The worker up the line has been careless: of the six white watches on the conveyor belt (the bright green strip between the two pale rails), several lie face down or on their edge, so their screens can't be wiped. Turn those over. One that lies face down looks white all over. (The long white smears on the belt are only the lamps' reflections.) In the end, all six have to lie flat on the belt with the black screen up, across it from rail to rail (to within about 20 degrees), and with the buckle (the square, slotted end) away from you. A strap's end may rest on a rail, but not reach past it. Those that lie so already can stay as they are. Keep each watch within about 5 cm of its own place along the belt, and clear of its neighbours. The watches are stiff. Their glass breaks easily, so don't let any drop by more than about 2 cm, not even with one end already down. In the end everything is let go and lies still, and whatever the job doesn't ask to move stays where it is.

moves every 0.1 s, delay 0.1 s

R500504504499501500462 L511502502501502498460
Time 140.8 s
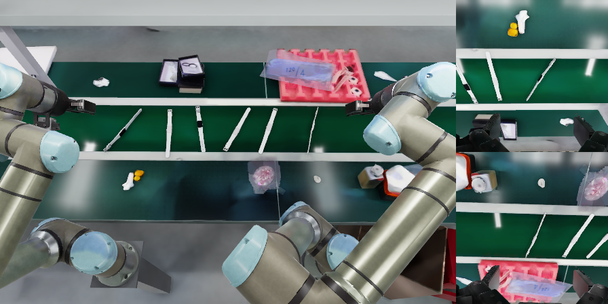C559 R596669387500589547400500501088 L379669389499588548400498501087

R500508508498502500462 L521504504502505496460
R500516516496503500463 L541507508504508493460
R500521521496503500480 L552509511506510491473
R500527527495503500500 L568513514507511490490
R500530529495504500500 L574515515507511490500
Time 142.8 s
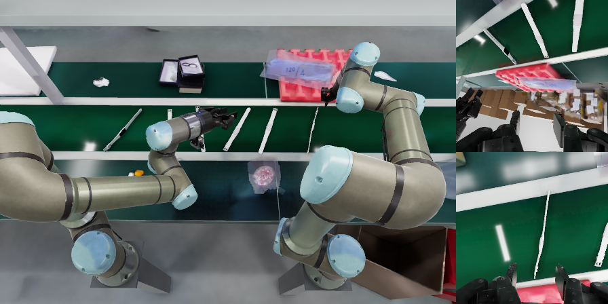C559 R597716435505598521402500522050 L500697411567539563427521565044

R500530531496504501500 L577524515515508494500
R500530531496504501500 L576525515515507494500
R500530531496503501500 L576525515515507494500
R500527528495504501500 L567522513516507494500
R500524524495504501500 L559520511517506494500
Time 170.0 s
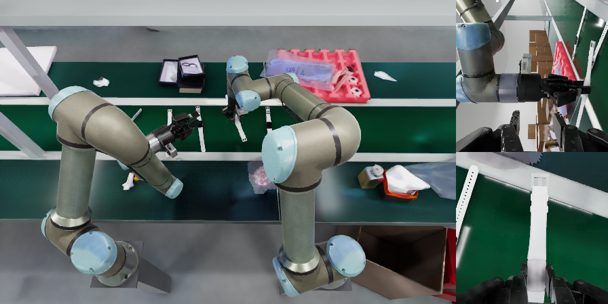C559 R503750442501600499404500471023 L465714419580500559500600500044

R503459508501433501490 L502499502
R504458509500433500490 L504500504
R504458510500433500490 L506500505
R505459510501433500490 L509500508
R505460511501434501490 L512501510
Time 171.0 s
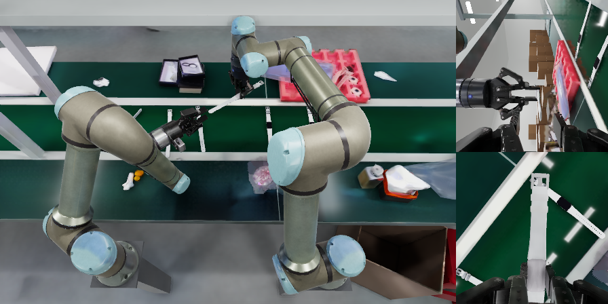C559 R506718450500600500560500420023 L472714424580500559500600501044

R501496502 L523501518
L523501518499500500460
L517501512499500500460
L508501506499500500460
L504501503500500500473
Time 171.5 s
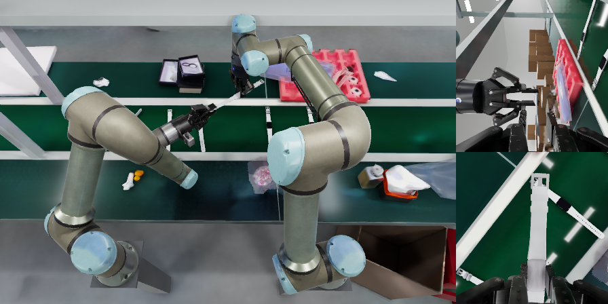C559 R507716450500600500559500420023 L481714431580500559500600500019

L499501500500500500489
hold
hold
hold
R501500501500500500540 L499501500512500509496
R501500501500500500540 L499501500524500518496
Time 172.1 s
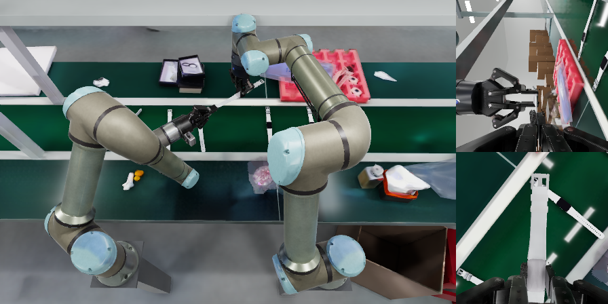C559 R507716450500600500559500420023 L481714431581500559499600501004

R500499500500500500540 L499501500541500531496
R499499499500500500531 L499501500548499537496
R498499499500500500518 L499501500554499542496
R497498499500500500505 L499501500554499542496
R497498498 L500500500554500542496
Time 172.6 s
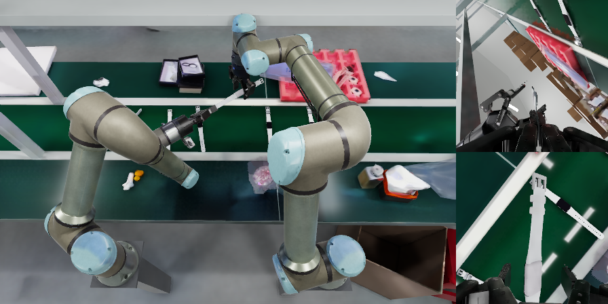C559 R507716450500600500559500420064 L481714431580500560455565561004

R497498498 L500499500554500541496
R498499498 L500499500554500541496
R499499499 L499499500554500541496
L499500500554500542496
L499499500554500542496
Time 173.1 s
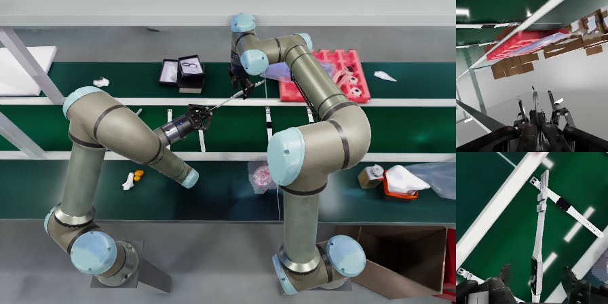C559 R506716450500600500559500420064 L481714431581499559445463575004

L499499500554500542496
L499499500554500541496
R499499499500500500482 L499500500546500535496
R499499499500500500482 L500499500538500529496
R500499500501500500482 L500500500520500516496
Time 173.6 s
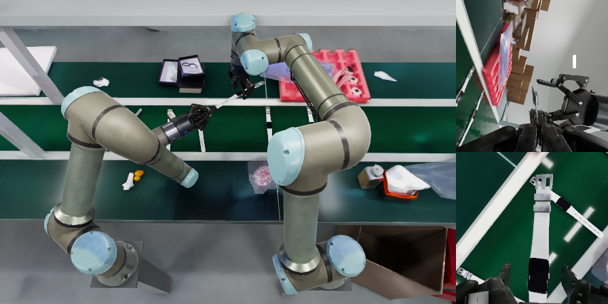C559 R506716450500600500559499420056 L481714431581500559490401513004

R500500500 L500499500509500507496
hold
hold
hold
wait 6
R501499499500500500460
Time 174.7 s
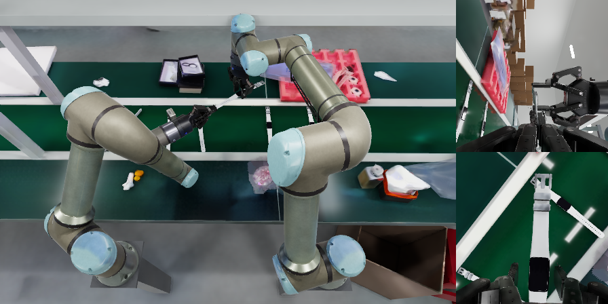C559 R506716450500600500559500420046 L481714431581500559500400500004

R502499498500500500460 L499500500
R502498498500501500460
R502499499500500500471
R501499500500500500477 L494501496500499500540
R501499500500500500477 L489501493500499500540
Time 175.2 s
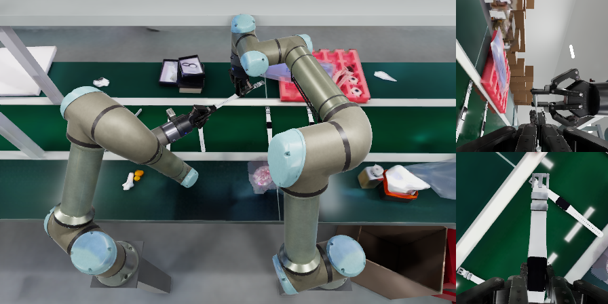C559 R506715449500600500559500419023 L481714431581500559500400500004

R502504501500501500477 L476501490500500500540
R502509501 L468501490500500500534
R501529501500485500490 L450503493489500499521
R501546500500470500490 L440505498479499499508
R501568500499450500490 L432506506464496499500
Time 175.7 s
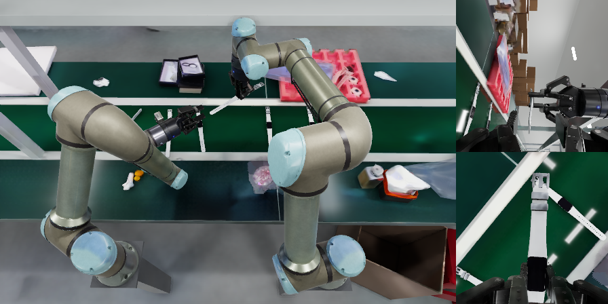C559 R507721449500600501567500425023 L466715428580504559500400507050

R501576499499441500490 L434508510458493499500
R501583500499443500490 L435508514454489499500
R501583499500453500490 L435510517455487499500
R500570500500475500490 L436510520457483501500
R500557499500490500490 L436511521458480501500
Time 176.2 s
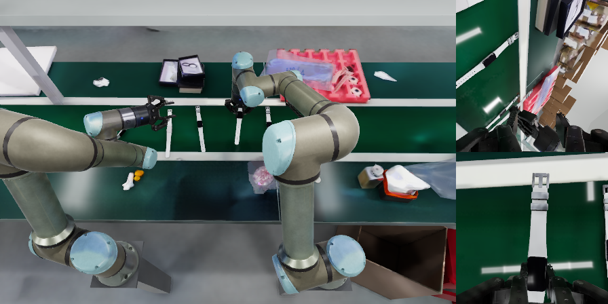C559 R507755449500600500600500495023 L436719434572543554494426567050

R500537500 L437512522459477503500
R501528499 L437513523460475503500
R500516500 L438515524463472505500
R500513499 L438517523465469507500
R500507500 L438521522468467509500
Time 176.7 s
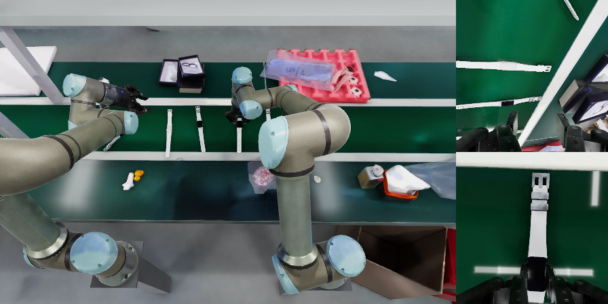C559 R507769449500600501600500499023 L407725445549578539464477590050

R500506499 L438524521469466510500
R500503500499500500527 L446525518472465512500
R500503500499500500527 L453523515474463514500
R500502500499500500527 L467519509480468513500
R500502500500500500519 L475516506485473512500
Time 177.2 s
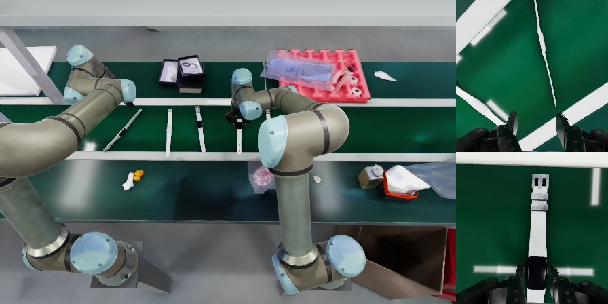C559 R507771449500600500600500499038 L382735454515597517421502562050

R500501500500500500505 L489510503492486507500
L496505502497494503500
hold
hold
hold
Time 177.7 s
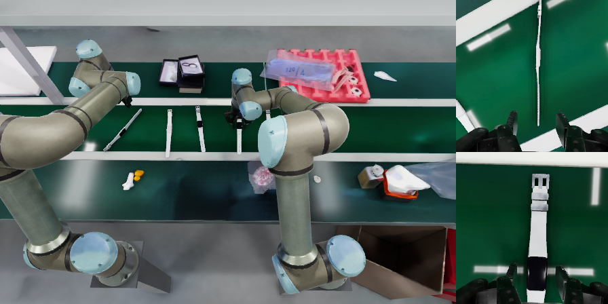C559 R507771449500600500600500499050 L378738455505599509412500547050

hold
R500492500500500500494 L497502494
R500483500500499500494 L494504489498500501500
R498462499501499500494 L488508481
R496448499 L485511477497500501500
R487431495506496506500 L483518473498500501500
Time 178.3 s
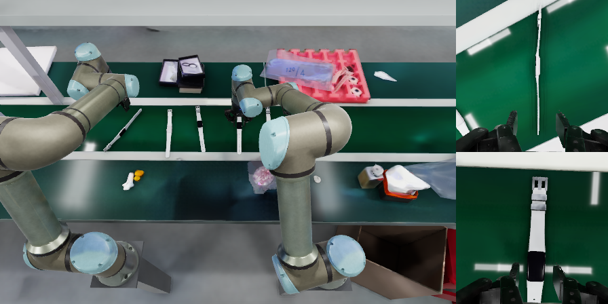C559 R507764448500600499600500500044 L375740450504600507412500547050

R480424492510492512500 L483523472497500501500
R468422483517485519500 L485531476498500502500
R462427479521483522500 L487536480497500502500
R450438472526481523500 L493535488
R443445468527482523500 L495533492497500501500
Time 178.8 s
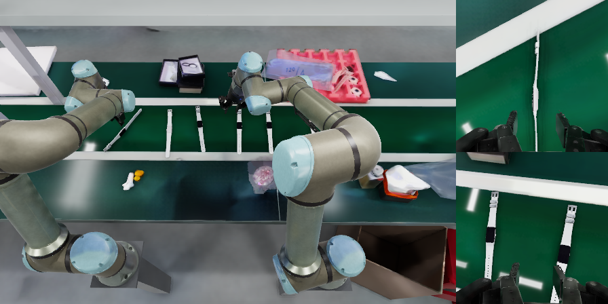C559 R494732442475595519596521520044 L368752440502600503412500547050

R435459462529482521500 L498524497
R433466460530483520500 L499518499498500501500
R430478458532485519500 L500509499
R429483457532487518500 L500504500
R428492456533489517500
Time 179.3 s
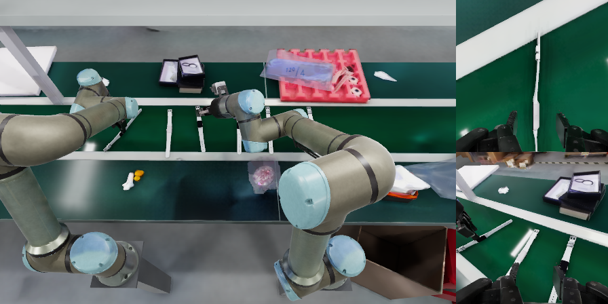C559 R464715426440564548577530557044 L368761438500600501412500547050

R428496456533490517500
R437501461535492516500
R444503466535494516500
R459502476531497513500
R469502481525498511500
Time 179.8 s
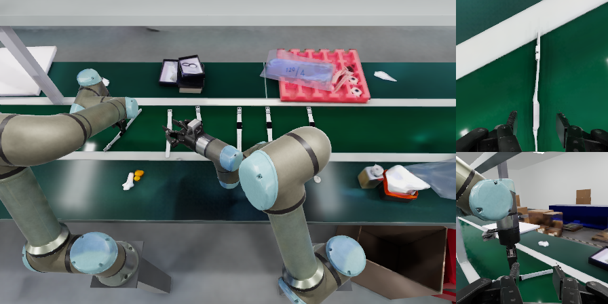C559 R435714409422516561563509577044 L368761438500600501412500547050

R485501490514500505500
R494501495506500502500
R500499500
hold
R500498500
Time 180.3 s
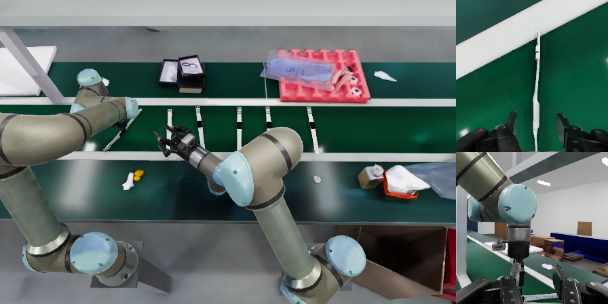C559 R429715406421500562562499579044 L368761438500600501412500547050

R500498500
R500498500
R500498500
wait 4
L500508500
L500516500
L500520500
L500518499
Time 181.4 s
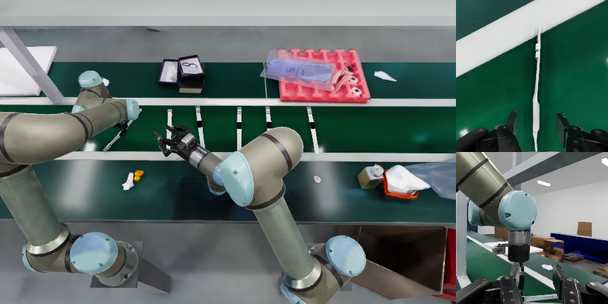C559 R429715406421500562562499579044 L368764439500600501412500547050

L500513499499501500490
L500510499499501500490
L500505500500501500490
L500503500
L500501499500500500460
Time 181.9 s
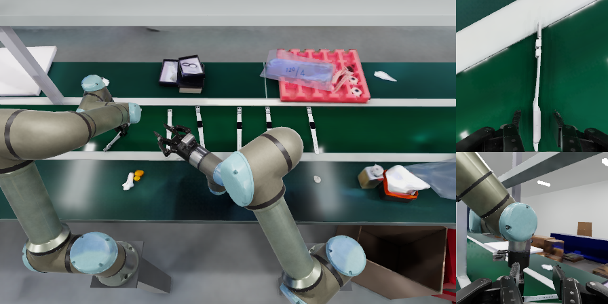C559 R429715406421500562562499579044 L368769439500600500412500548040

L500500499500500500460
L500500499500500500461
L500500500500500500477
L500500500500500500489
L500500500500500500489
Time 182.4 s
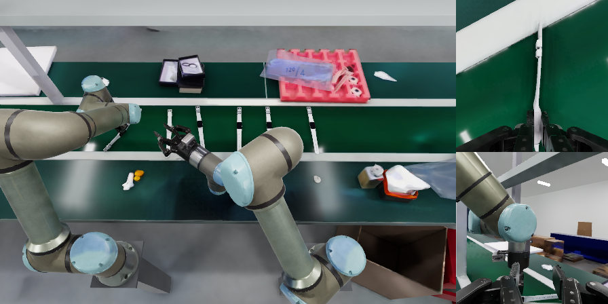C559 R429715406421500562562499579044 L368769439500600500412500548010

L499495500500500500489
L499491499
L500478500
L500468502
L500455504500514500490
L501450505500528500490
R496500502 L502445508501548500490
